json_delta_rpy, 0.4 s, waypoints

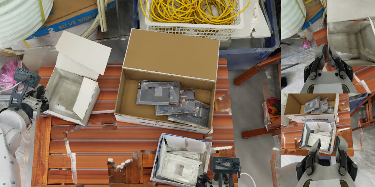R 249 -149 126, 76 14 -64, 2 -98 -20, 43. L 466 351 73, 74 -24 -63, -30 -95 0, 6. Camera 127 33 1111, 32 2 -95, 5 -100 0

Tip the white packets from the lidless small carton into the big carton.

{"right": {"position": {"x": -2.7, "y": -2.1, "z": -27.5}, "rotation": {"roll": 1.0, "pitch": 5.0, "yaw": 0.5}}, "left": {"position": {"x": -2.0, "y": 0.8, "z": 12.5}, "rotation": {"roll": -0.1, "pitch": 0.1, "yaw": 0.0}, "grip": 0.27}}
